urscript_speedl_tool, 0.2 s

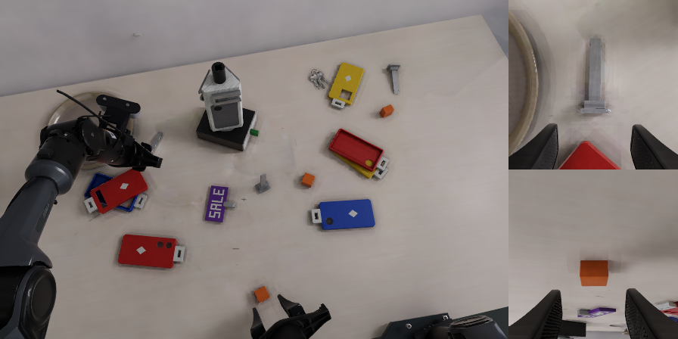R 27 717 19, -28 76 58, -90 0 -44, 44. L -250 701 324, 11 94 32, 95 0 -32, 52. Camera 764, 0 92 38, 100 0 0

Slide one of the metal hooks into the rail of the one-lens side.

speedl(in_tool([0.000, 0.000, 0.000, 0.00, 0.00, 0.00]), a=5) # right
rq_move(140) # right
speedl(in_tool([0.004, 0.010, 0.072, -0.01, 0.00, 0.04]), a=5) # left
rq_move(120) # left
